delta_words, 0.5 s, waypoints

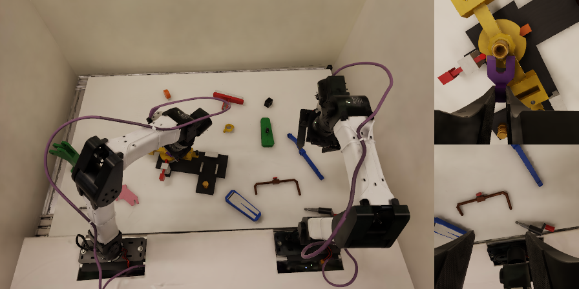R 276 723 417, 5 94 33, 99 1 -17, 63. L -149 847 458, -40 86 32, 64 1 77, 11. Camera 945, -1 86 51, 100 1 0

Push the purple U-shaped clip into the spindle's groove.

R right 0 tipaway 0 open 1 L left 8 up 1 away 6 close 11
